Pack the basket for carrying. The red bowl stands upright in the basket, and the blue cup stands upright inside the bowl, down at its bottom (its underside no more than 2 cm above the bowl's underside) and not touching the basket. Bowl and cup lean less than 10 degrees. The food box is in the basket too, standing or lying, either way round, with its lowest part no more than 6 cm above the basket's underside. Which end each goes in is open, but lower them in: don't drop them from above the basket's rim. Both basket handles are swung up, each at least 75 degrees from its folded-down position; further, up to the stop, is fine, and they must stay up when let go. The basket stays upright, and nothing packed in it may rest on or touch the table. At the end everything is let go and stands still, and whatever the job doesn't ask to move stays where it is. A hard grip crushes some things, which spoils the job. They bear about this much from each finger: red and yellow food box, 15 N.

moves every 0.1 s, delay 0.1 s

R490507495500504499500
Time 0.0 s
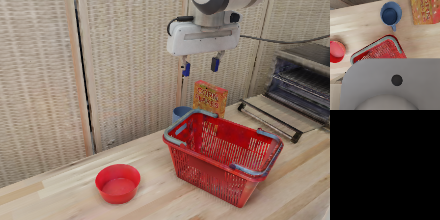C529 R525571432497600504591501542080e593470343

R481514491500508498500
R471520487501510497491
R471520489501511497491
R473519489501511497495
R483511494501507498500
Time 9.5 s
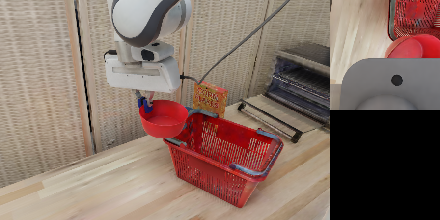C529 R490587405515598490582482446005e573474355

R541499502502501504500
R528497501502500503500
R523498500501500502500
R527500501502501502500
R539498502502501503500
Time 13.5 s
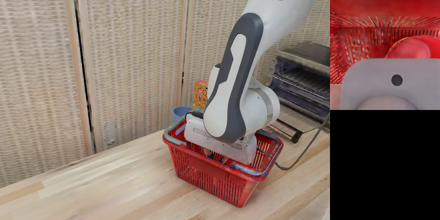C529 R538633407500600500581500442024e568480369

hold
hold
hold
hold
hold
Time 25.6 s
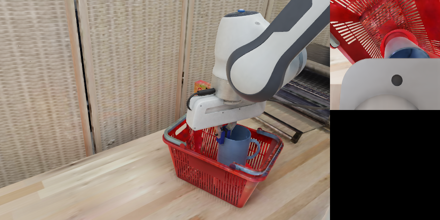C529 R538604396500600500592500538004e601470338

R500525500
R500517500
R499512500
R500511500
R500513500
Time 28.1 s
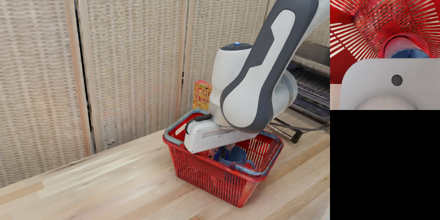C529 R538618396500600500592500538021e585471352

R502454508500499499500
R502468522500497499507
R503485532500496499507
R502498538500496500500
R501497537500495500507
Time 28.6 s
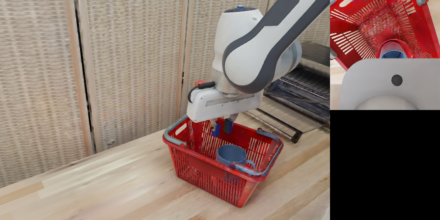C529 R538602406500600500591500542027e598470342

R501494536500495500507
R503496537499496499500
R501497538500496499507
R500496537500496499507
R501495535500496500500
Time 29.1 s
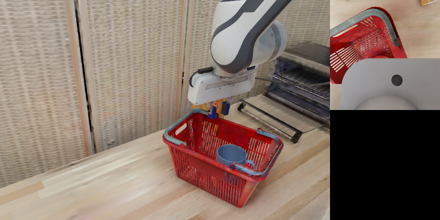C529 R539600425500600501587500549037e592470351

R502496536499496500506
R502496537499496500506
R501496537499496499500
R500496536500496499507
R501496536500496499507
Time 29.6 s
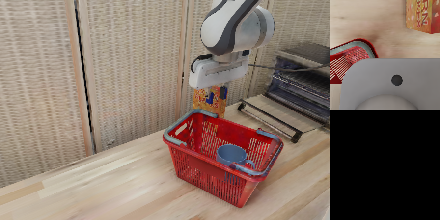C529 R541597443500600500583500556046e585472359

R502496537500496500500
R502496537499495500506
R501496537499495500506
R500497536499496499500
R500497535500497499506
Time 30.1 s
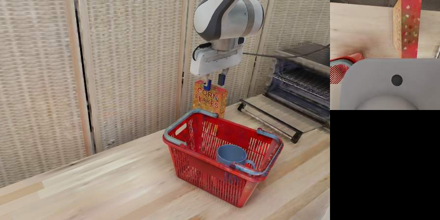C529 R542594461500600500578500563056e579476368

R501498529500497500506
R501499523500497500500
R501500518
R499500516499498499500
R498500509
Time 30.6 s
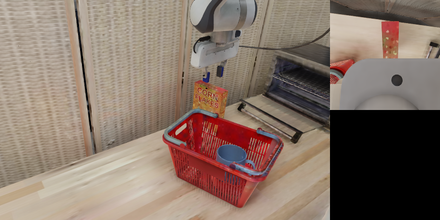C529 R543593474500600501575500566061e575480375

R499504506
R499507503
R500509505
R499509506
R499507505
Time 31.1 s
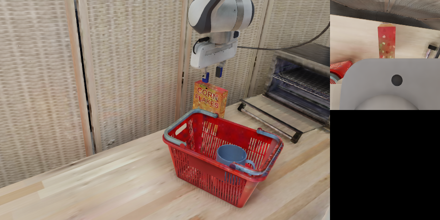C529 R543595476500600500574500567061e573482377

R499508505
R499506504500499500500
R499503503
hold
hold
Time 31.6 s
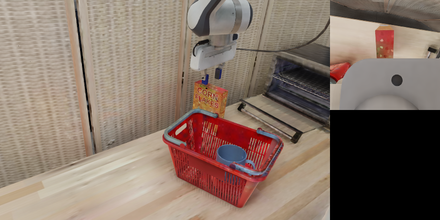C529 R543597478500600500574500568061e572483380

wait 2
R500510500
R500518500
R500525501
R500525501
R500522501501501501495
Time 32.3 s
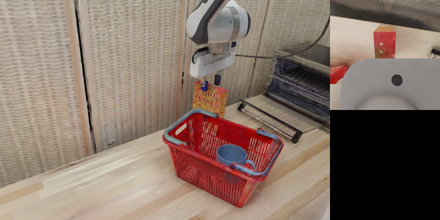C529 R543604478501600499574500568061e570485382

R500520501501501501495
R499511500501500501495
R499503500500500500495
R500498501500500500495
R500499500500500500495
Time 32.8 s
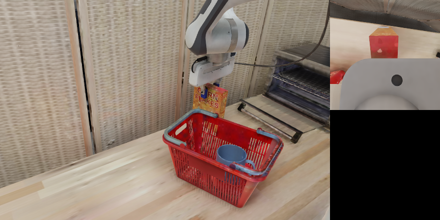C529 R543611478500600500574500567053e569488385

R501500500500500500495
R500500500500500500495
R500500500500500500495
R500500500500500500495
R500500500500500500495
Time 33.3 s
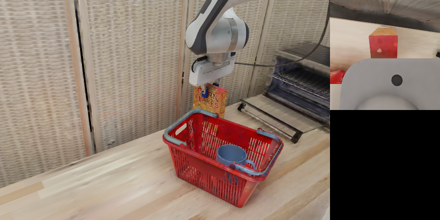C529 R543611478500600500574500567045e569488385

R500500500500500500495
R500500500500500500495
R500500500500500500495
R500500500500500500495
R500500500500500500495
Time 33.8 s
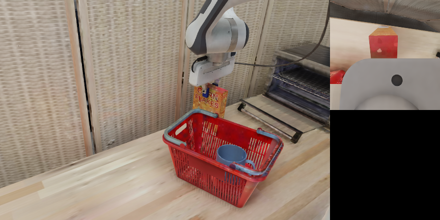C529 R543611478500600500574500567037e569488385

R500500500500500500495
R500500500500500500495
R500500500500500500495
R500500500500500500495
R500500500500500500495
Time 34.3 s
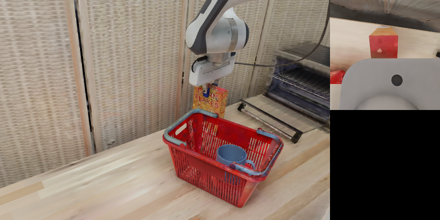C529 R543611478500600500574500567030e569488385

R500500500500500500495
hold
hold
R500490500500500500508
R500480500
R501466499
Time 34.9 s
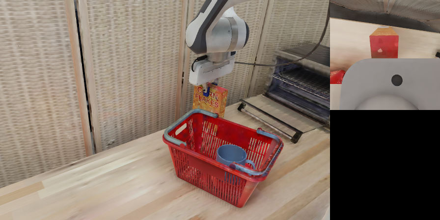C529 R543609478499600500574500567029e570487384

R501461499
R501468499
R500476500
R501491500
R500497500
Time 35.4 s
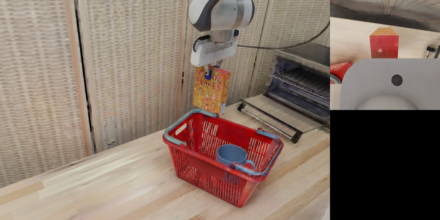C529 R543593478499600500574501567029e574482378

hold
hold
hold
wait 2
R500491500500504500500
R500481500500508500500
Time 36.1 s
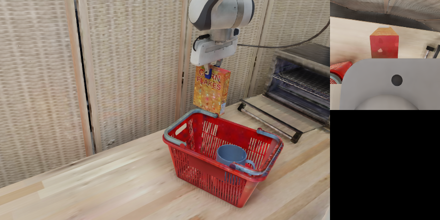C529 R543593478500600500575500566029e574481377

R500467499500513500500
R500460497500516499500
R499462492500518499500
R497466487499518500500
R496474479500518500500
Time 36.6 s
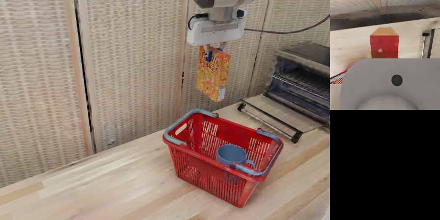C529 R542576477500600501590500543029e579477371

R496478473500518499500
R494485466500517499500
R493489465500516500500
R496494474500511500500
R495495473500511500500
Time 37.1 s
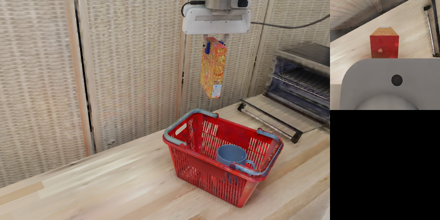C529 R539567463500600500599499514029e586472360

R494494470500514500500
R494494471500511500500
R495492471501511500500
R496494470500513500500
R494494471500511500500
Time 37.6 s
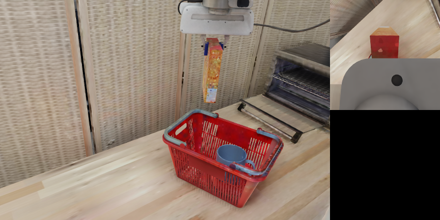C529 R536564450500600500600500491029e593470351

R494493470500511500500
R495494471500514499500
R495494471500511499500
R495493471501511500500
R496495470500514500500
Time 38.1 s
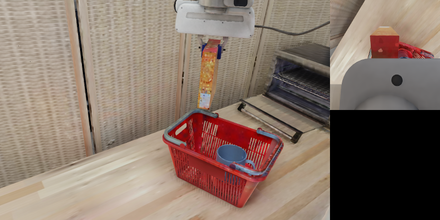C529 R532561435501600500595499470029e600470342

R495496471500511500500
R494502471500511500500
R495509471500514500500
R494511472500511500500
R496518481501507501500
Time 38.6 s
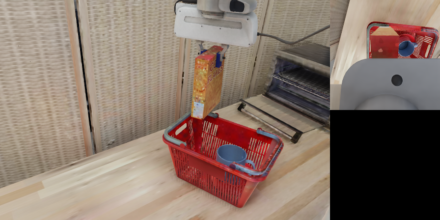C529 R529562420501600500586499448029e604470335

R499528489500505501500
R498537489500505500500
R497537493
R498534498
R500534501
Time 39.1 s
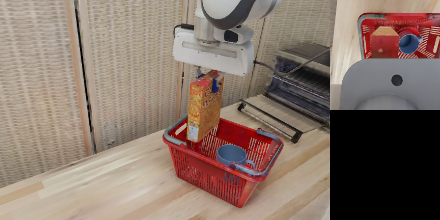C529 R528577415501600500581499442029e602470336

R500535501
R500534500
R500529500
R500527500
R500525501
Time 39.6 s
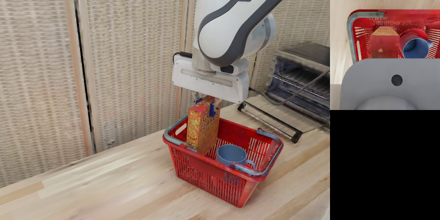C529 R529594415501600500581499442029e593470345

R500524500
R500515500
R500510500
R500510500
R500513500
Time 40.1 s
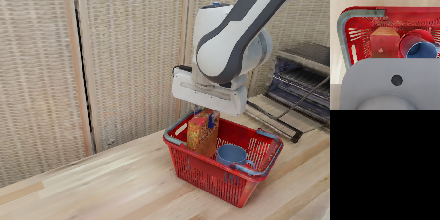C529 R529603415501600500581499442029e587471350

R499509500
R500505500
R500506499
R500508499
R500509500
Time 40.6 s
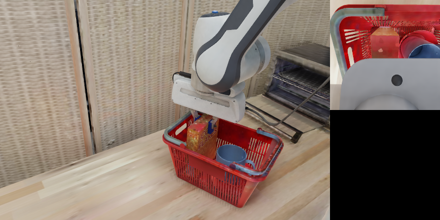C529 R529607415501600500581499442029e584471353

R500507500
R500504500500500500523
R500502499500500500523
R500501499500500500513
hold
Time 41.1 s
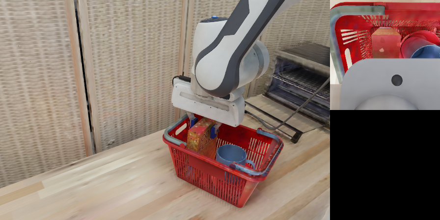C529 R529610415501600500581499442050e583472354

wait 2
R500489500
R500477500
R502460499
R504451498499500500500
R517467491495500500495
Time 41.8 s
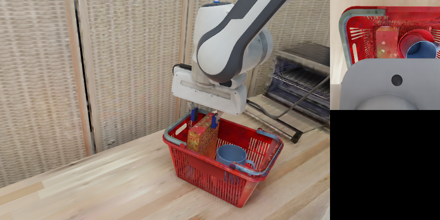C529 R529599415501600501581500442051e590470348

R528487484491500500495
R532501482490500501500
R529499483491500502494
R529498481491500502494
R531502482491500502500
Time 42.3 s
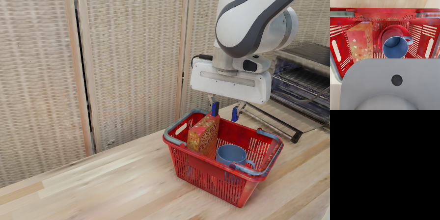C529 R542593407500599486581492442043e603470338

R531503482491501502494
R531501482491501501494
R530501482491501501500
R528502483492501501494
R525503486493501501494
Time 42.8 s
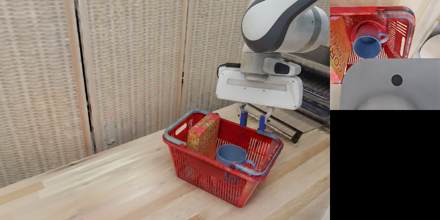C529 R557594397498595470580484442035e611472331

R520502489495500501500
R516502492496500501500
R512501493496500501500
R509504495
R506505497
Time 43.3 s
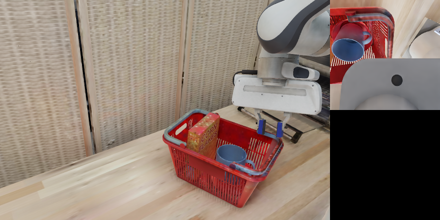C529 R566595392496592462580480443031e614473328

R505507498
R504507499
R504507499499500500500
R504507499
R503505499
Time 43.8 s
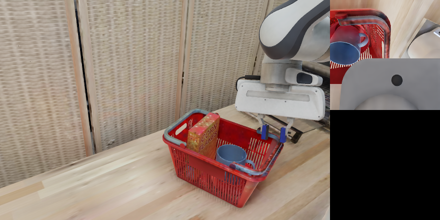C529 R568599391496592461580479443031e614473328

R502502500
hold
hold
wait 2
R502506500
R502510499
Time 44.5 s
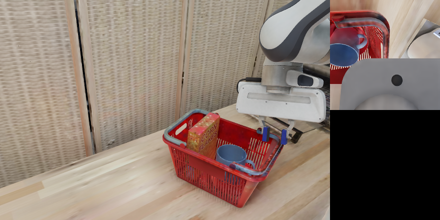C529 R568600391496592461580480443031e613473329

R502513499
R501507500
R500505500
R500506499
R500508499
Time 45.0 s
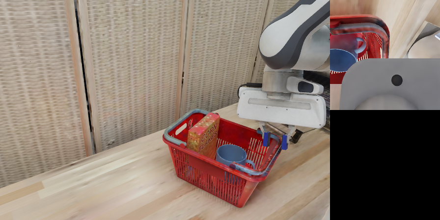C529 R569604390496592461580480443031e611472332

R500508499
R500506499
R499504499
R499502500
R498501500499501500468
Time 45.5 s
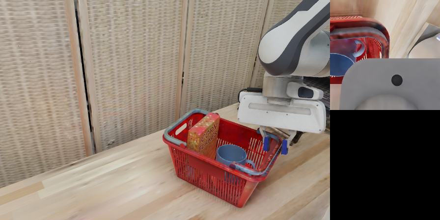C529 R570606390496592461580480443031e610471335

R499501500499501500468
R499500500499500500483
R499500500500500500490
R499500500500500500490
R499500500500500500490
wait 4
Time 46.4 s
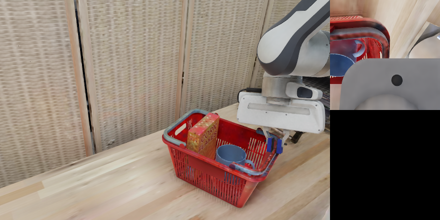C529 R570606390496592461579479443010e609471336

R500498500498500497507
R500495500496500494500
R499491500492500490500
R499488501491500488500
R498487503491499487500
R497487504491499487500
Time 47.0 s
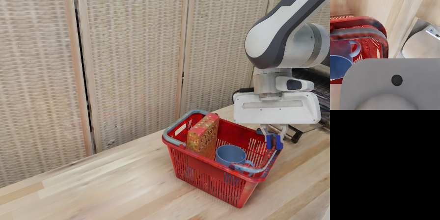C529 R569603390508587451575462446010e604470341

R497488504491500486500
R496488504491500486500
R495488505491499487500
R495489506491499488500
R496491505493500490500
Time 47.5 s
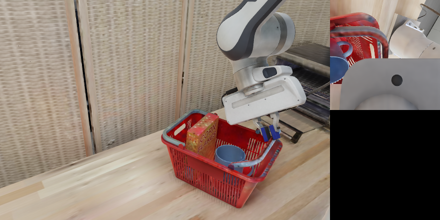C529 R567597391528573438563437455010e593470351

R497494504495500492500
R499496502498500496500
R500498501
R501499500500500500516
R501499500500500500516
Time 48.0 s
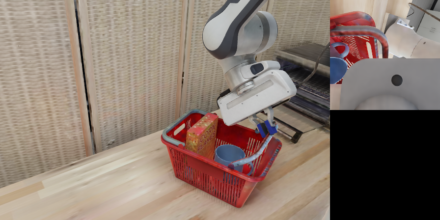C529 R566596392534566433557429459013e587472357

R501499500500500500510
hold
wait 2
R501501500502500504500
R501503500505500507500
R502505499509501511500
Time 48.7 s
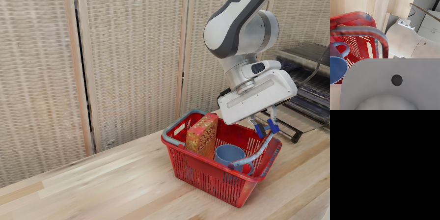C529 R566596393532569435560432458025e589471355

R502506497510500514500
R502506497511500516500
R502506497510501515500
R501506498510501515500
R501507499511500515500
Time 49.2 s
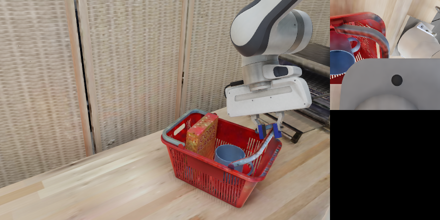C529 R566598392513585449574457447025e602470342

R501506499511500515500
R501505497510501515500
R499503500507501511500
R497502502504500507500
R493499504502500503500
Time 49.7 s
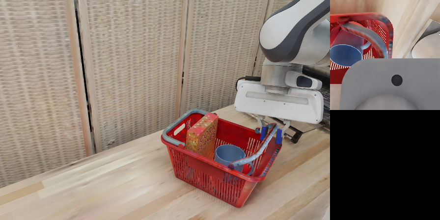C529 R567600392492593464580485442025e613473330

R491496506
R491494506501500502500
R491492506
R491493505501500502500
R491493505501500502500
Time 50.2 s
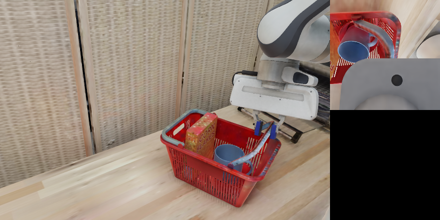C529 R563598395489593466581489442025e614473330

R490494505501501503500
R490494506
R490494506501500502500
R490495506
R490497507
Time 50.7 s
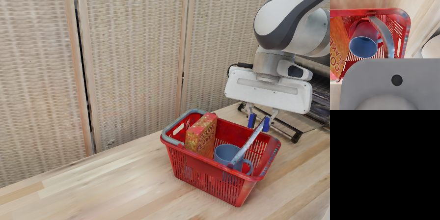C529 R559594398486594468581493442025e614473330

R489498507
R489499508
R489499507
R495490503
R500481499
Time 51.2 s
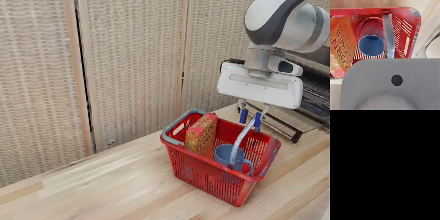C529 R554593401485594468581493442025e613472333

R502473498
R501472500
R499485501e500502490
R500495501e496500496
R500503500
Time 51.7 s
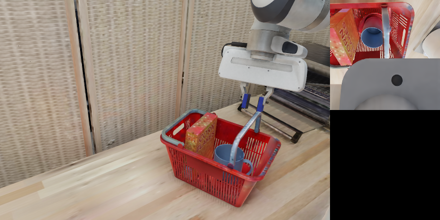C529 R554582401486594468581493442025e617474327

hold
hold
hold
hold
hold
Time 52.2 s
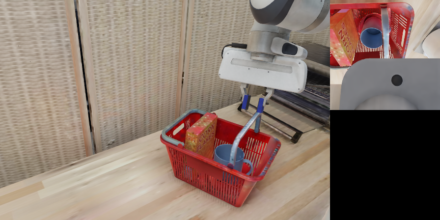C529 R554583401485594468581493442025e615474327

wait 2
R490500506503500499500
R479500512506500498500
R470501516508500496500
R469502517508500496500
R470502519508500496500
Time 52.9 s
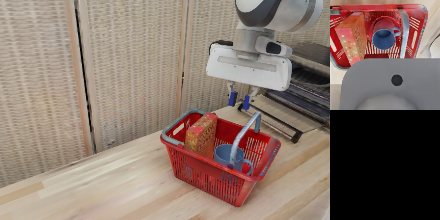C529 R546583406488596476581495441025e611472332

R470501518508499496500
R469501518509499495500
R469501519509500496500
R482501511506501497500
R483504512505500497500
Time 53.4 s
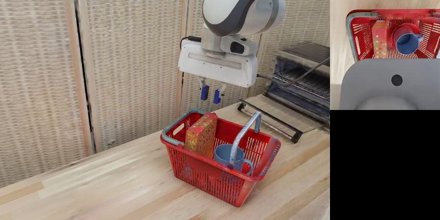C529 R530584415495599490581499442025e599470341

R478505514506500497500
R468509519507500497500
R480507512504500498500
R488510509
R489512507
